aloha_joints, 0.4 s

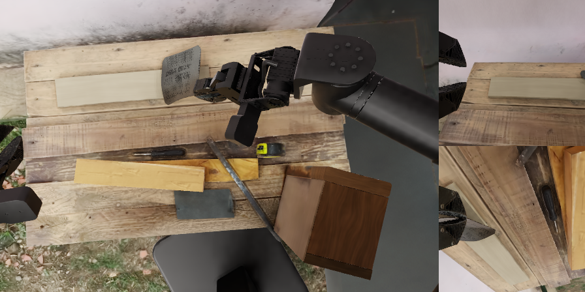R joints -48 -73 65 -99 14 -20 35, 486 -254 94, 39 50 -77, 62 48 62, 2. L joints -97 54 -105 -124 5 46 -29, 567 115 206, 64 -29 -71, -65 29 -70, 24. Camera 305 -210 758, 7 -4 -100, -50 -87 0
[-1.688, 0.940, -1.825, -2.172, 0.088, 0.810, -0.508, 0.25, -0.846, -1.278, 1.129, -1.720, 0.238, -0.355, 0.605, 0.02]

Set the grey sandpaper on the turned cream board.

[-1.688, 0.940, -1.825, -2.172, 0.088, 0.810, -0.508, 0.25, -0.760, -1.252, 1.109, -1.667, 0.294, -0.383, 0.544, 0.00]
